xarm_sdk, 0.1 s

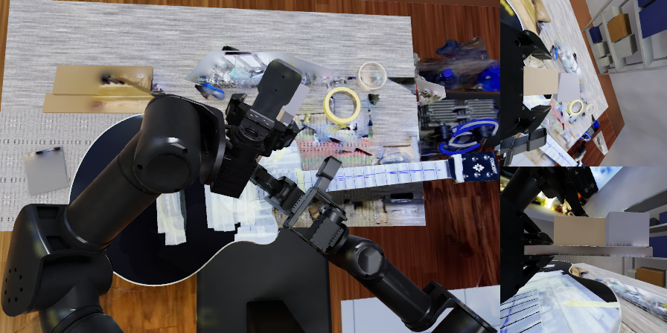R 386 144 166, 60 80 0, -2 1 -100, 18. L 474 105 253, 55 -31 -78, -48 -88 1, 92. Camera 292 194 869, 13 -9 -99, 0 -100 9
right.set_servo_cartesian([385.9, 144.5, 165.9, -90.3, 1.0, -36.9])
right.set_gripper_position(143)
left.set_servo_cartesian([474.2, 104.9, 253.0, 179.2, -39.2, -28.4])
left.set_gripper_position(729)

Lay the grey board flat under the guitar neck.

right.set_servo_cartesian([383.8, 131.3, 169.5, -90.2, 1.0, -38.1])
right.set_gripper_position(0)
left.set_servo_cartesian([477.2, 126.3, 275.4, 179.9, -40.7, -27.0])
left.set_gripper_position(829)
